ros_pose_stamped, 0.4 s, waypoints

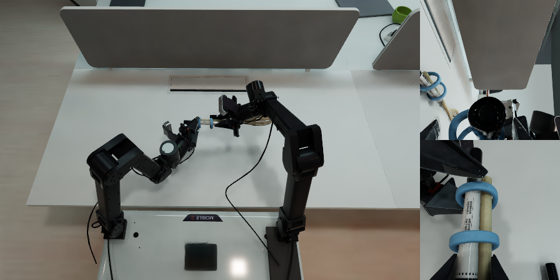R 379 -58 138, -1 84 -53, 100 0 -2, 25. L 372 23 132, 89 -46 -3, 2 -2 100, 57. Camera -154 -35 966, 48 1 -88, 1 -100 0
right_pose: {position: {x: 0.3786, y: -0.0575, z: 0.1381}, orientation: {x: -0.621, y: -0.618, z: -0.336, w: 0.346}}
right_gripper: {position: 0.0246}
left_pose: {position: {x: 0.3716, y: 0.0231, z: 0.1318}, orientation: {x: 0.614, y: 0.370, z: 0.362, w: 0.595}}
left_gripper: {position: 0.0566}

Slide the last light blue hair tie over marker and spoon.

right_pose: {position: {x: 0.3785, y: -0.0573, z: 0.1382}, orientation: {x: -0.621, y: -0.618, z: -0.336, w: 0.346}}
right_gripper: {position: 0.0000}
left_pose: {position: {x: 0.3245, y: 0.0660, z: 0.1664}, orientation: {x: 0.610, y: 0.368, z: 0.367, w: 0.599}}
left_gripper: {position: 0.0878}
